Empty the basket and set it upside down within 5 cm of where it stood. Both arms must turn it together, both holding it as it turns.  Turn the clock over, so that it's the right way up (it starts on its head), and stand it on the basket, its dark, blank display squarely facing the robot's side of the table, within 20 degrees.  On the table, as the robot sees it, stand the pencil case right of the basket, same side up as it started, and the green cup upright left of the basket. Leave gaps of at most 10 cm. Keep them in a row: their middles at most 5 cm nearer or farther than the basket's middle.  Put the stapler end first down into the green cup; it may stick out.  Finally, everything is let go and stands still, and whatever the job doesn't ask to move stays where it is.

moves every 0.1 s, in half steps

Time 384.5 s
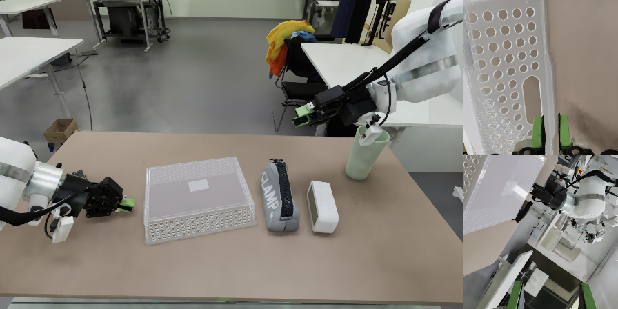C538 R540580384407526475489414451045e602512293 L438637362579558519444582487011e395509273

R500500500500500500500 L500500500
R499512506512496502500 L507510503
R511496504509500494500 L481484507
R502486498 L495488497
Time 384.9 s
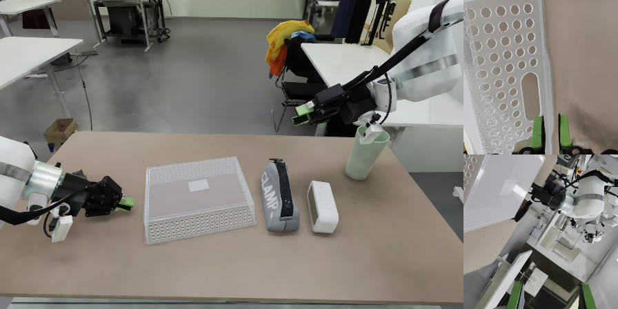C538 R540580385407526475490415448045e602512293 L438637362579558519443581487011e395509273

R500506500 L505500495
L502498502
hold
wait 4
R510500500513496496500 L485472496
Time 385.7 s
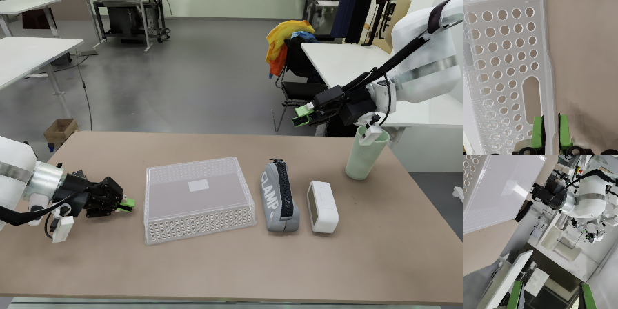C538 R540581385407526476489415448045e602512293 L438637362579558519443581487011e395509273

R522500500529490493500 L470446491502500498500
R537498502544486486500 L452428494514514500500
R543498501552484485500 L449438498526528500500
R545500501554484483500 L456462515533534503500
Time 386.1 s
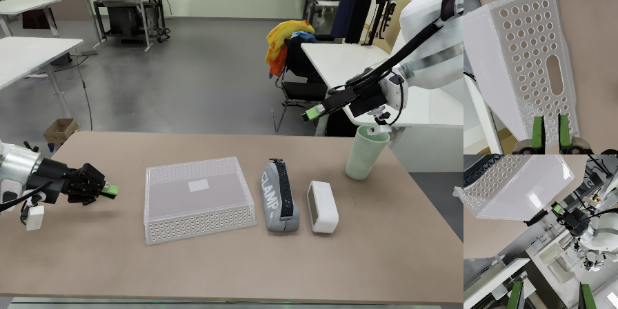C538 R547580386412543478490439421045e605511288 L430624362581556517443582506011e391509262

R542500499554484485500 L465478522535536502500
R543502501554482485500 L471488521535538504500
R542504499554480483500 L469484523535538504500
R543502501552476483500 L467480524535538502500
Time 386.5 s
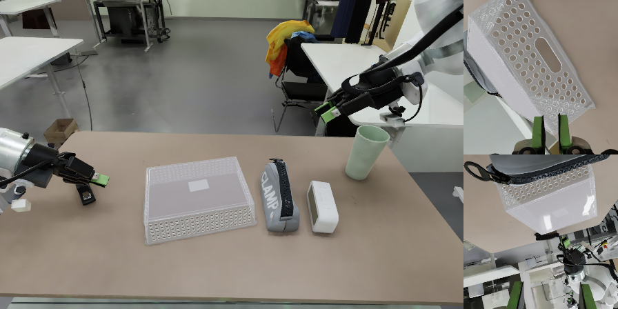C538 R556580387421560486499476403045e608509280 L424619367583554510447574542011e391509269

R540502499550474484500 L467480522535538502500
R541502501548472482500 L465484522535540502500
R541502501547472480500 L465482524533540505500
R539502502547470480500 L467480522531540503500
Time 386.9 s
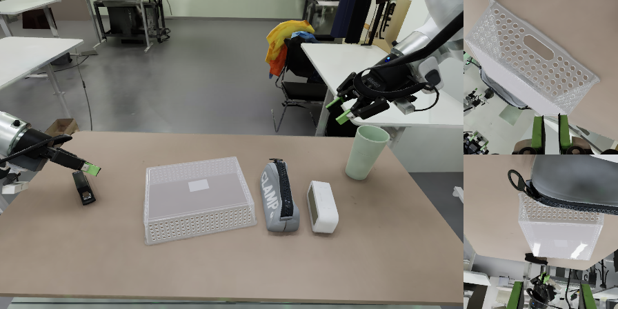C538 R564580387432573495519511402045e611508274 L418615372584555500463557573011e392510278

R541504501548470482500 L465480524531540503500
R539508502545468480500 L465480522531542503500
R538510500545466478500 L464482524531542505500
R536512500543464477500 L464480524529544503500
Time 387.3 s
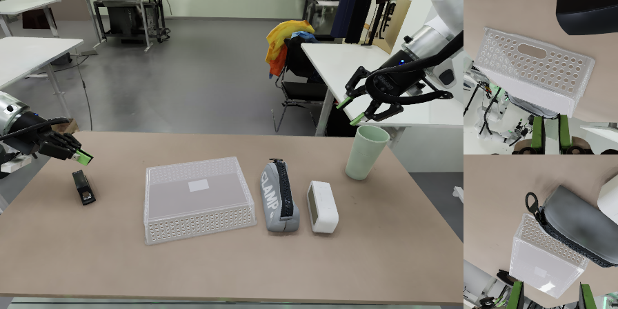C538 R572581388443582505546537419045e613508267 L411610377580558488487536592011e394512288

R536516500541464477500 L461480523527544504500
R535518502539462477500 L459490523523546502500
R535518502541462477500 L458498525523546502500
R535516502541464477500 L456510526520548501500
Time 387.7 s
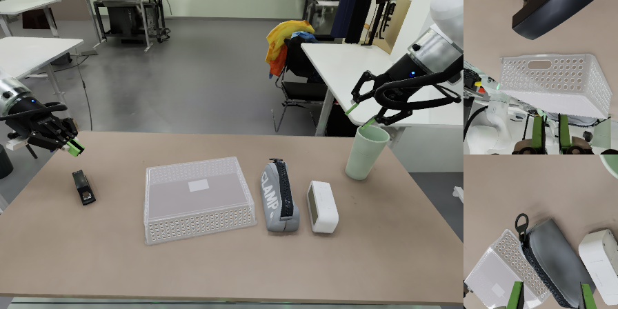C538 R579585389454588516572547449045e615508261 L404608382573563474519518596011e395517300

R534516498541464477500 L456516528518550499500
R532516499538462475500 L454518528514550498500
R533516503536460476500 L452520530512550498500
R533516503536460474500 L450518531510552496500
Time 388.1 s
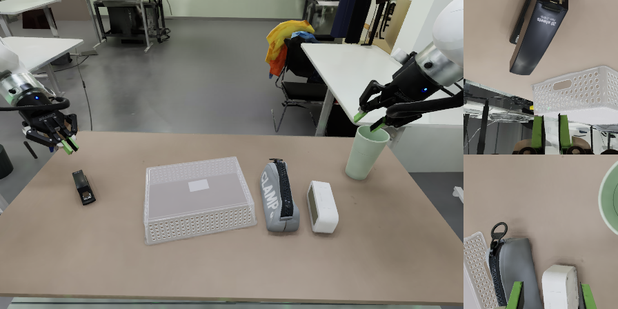C538 R586588390464589528590542486044e618510254 L395612388561566456553507585011e395527316

R535514502536462474500 L450516531508552497500
R533514501534462472500 L456516528506546497500
R533514501534460470500 L461514523506540497500
R533514503534460470500 L472508515504528497500
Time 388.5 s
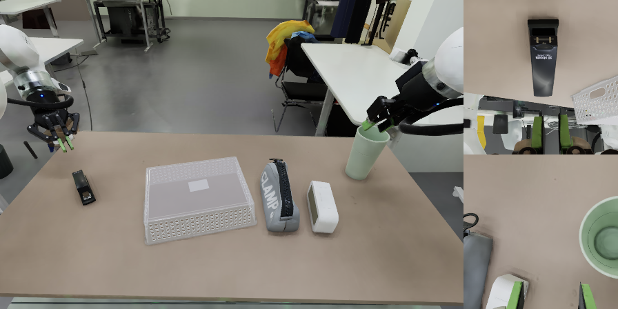C538 R593590391472587541595521522044e621511249 L388615393547567443577501564011e393539327

R533516501534460472500 L476506512502518498500
R528514499528464475500 L487504504502508498500
R523510502525470478500 L492502499
R514504502518480485500 L497500496
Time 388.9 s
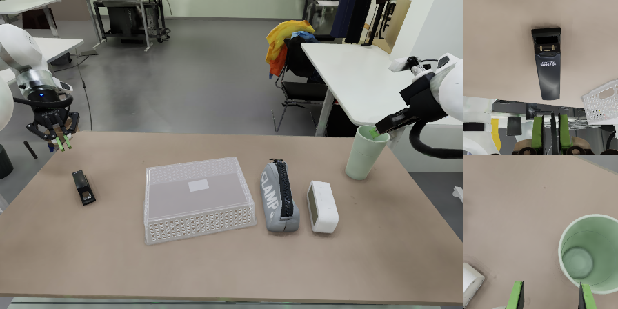C538 R599593391476583551589498546044e625513245 L386616395545567441580499560011e392542330

R512504500512486490500
R506500499507492495500 L498504498
L498502498
hold
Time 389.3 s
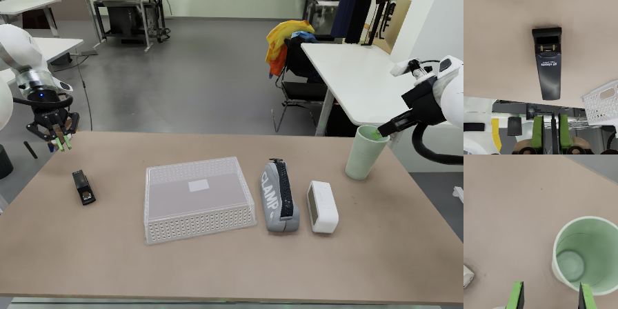C538 R600594391476581553586493550044e626513245 L386616394545567441580499560011e392542330

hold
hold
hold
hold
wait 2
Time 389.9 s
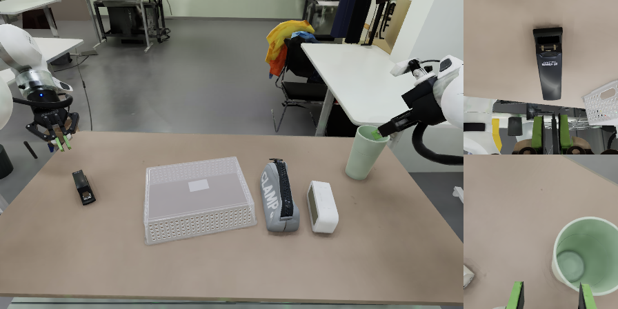C538 R600593391476581553586493550044e626513245 L386616394545567441580499560011e393542330

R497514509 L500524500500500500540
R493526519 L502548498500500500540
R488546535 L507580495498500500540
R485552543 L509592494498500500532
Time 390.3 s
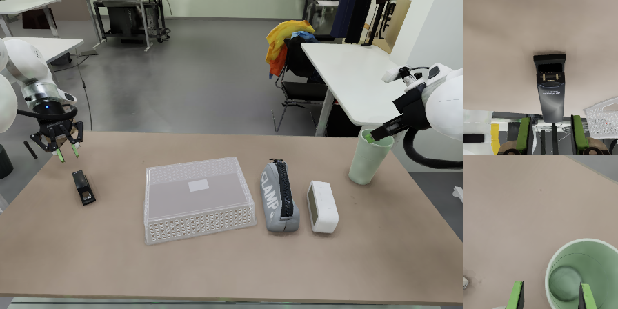C538 R598600395476581553586493550044e625511251 L386627393545567440580500560036e393543330

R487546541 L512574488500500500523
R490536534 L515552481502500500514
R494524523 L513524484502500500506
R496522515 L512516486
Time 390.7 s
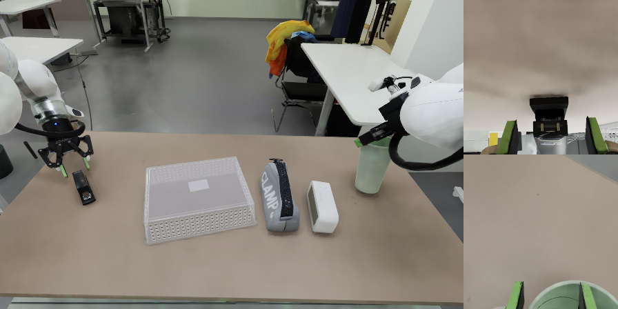C538 R596607401476581553586493550045e623510262 L389637390544567440580500559055e395542330

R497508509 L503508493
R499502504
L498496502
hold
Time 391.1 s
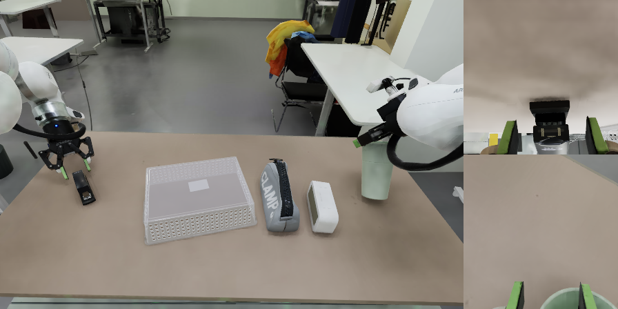C538 R596608401476581553586493550045e622510264 L390638389544567441580499559055e396542330

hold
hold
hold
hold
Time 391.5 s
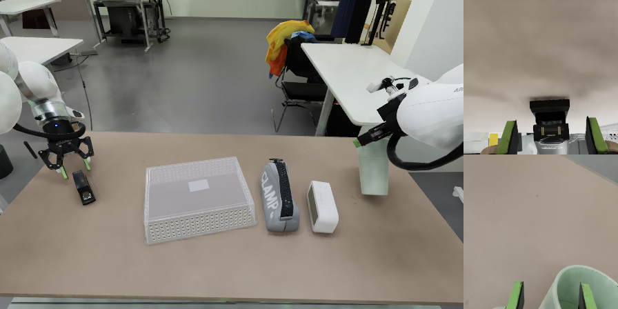C538 R596608401476581553586493550045e622510264 L389638390545567441580499559055e396542330

hold
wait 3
R500500498490500502500
R499500496480500501500
R501500494468498503500
